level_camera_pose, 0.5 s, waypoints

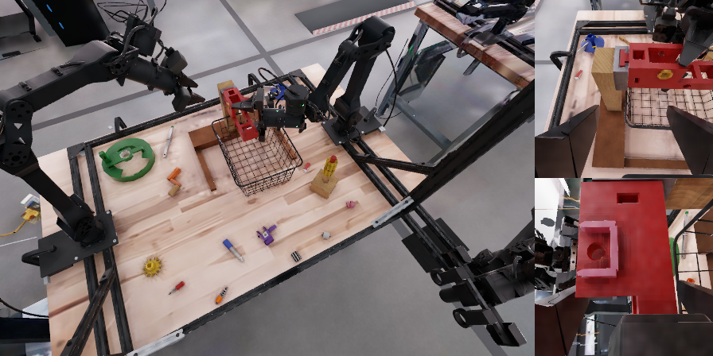R -88 577 547, -100 3 9, 4 100 0, 78. L -199 510 577, 66 68 32, 44 0 -90, 61. Camera 774, 1 87 50, 100 -1 0
R478644387400503509504600500078 L450628394566568532544500410061

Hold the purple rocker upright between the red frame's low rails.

R491642387406534509534594498077 L450628394566568532544500410062
